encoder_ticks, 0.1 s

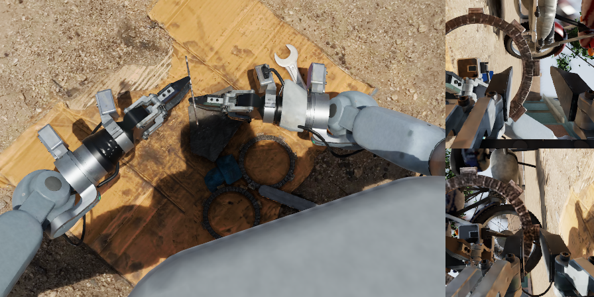R joints -44 64 -32 42 98 -26 -62, 415 -21 157, 40 92 0, -1 0 -100, 17. L joints 46 -49 33 -75 -112 22 41, 413 -8 270, 38 -92 -1, 0 -1 100, 37. Camera 97 29 1208, 20 -7 -98, -31 -95 0
1545,2780,1685,2523,3162,1748,1338,17,2575,1491,2418,1194,769,2302,2514,37

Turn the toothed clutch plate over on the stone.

1545,2780,1685,2523,3162,1748,1338,0,2571,1482,2418,1195,768,2300,2504,36
